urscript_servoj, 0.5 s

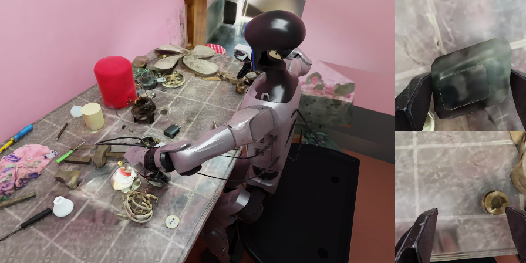R joints 16 -63 -52 -26 59 92 20, 189 -344 131, 50 0 -87, 0 -100 0, 60. L joints -75 74 -100 26 -30 -22 -63, 261 226 32, -9 -36 -93, -98 21 2, 62. Camera -98 658 769, 32 -65 -69, -89 -45 0
servoj([0.2795, -1.0919, -0.9074, -0.4460, 1.0359, 1.6073, 0.3431]) # right
rq_move(68) # right
servoj([-1.3013, 1.3001, -1.7430, 0.4571, -0.5223, -0.3866, -1.0928]) # left
rq_move(62) # left

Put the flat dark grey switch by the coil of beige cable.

rq_move(66) # right
servoj([-1.2587, 1.2609, -1.7495, 0.5149, -0.5073, -0.4221, -1.0500]) # left
rq_move(8) # left
